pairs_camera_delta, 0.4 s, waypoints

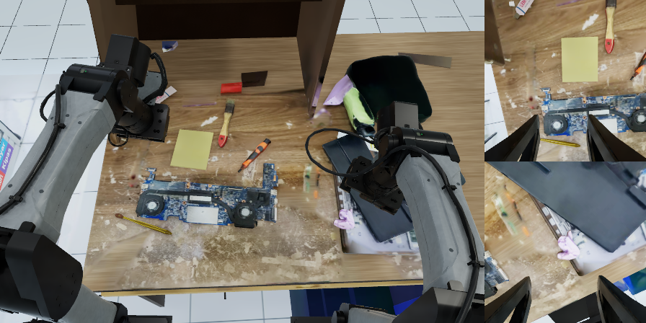R 252 68 697, 3 35 94, 87 46 -20, 63. L -186 -66 697, 4 14 99, 99 13 -6, 45. Camera 787, 1 -48 -88

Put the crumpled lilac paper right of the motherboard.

R: position x=-6 y=+47 z=+70 rotation rx=-7.3 ry=+5.7 rz=+16.2 grip=-1 | L: position x=+86 y=-41 z=+111 rotation rx=-3.2 ry=-0.5 rz=+0.6 grip=-1
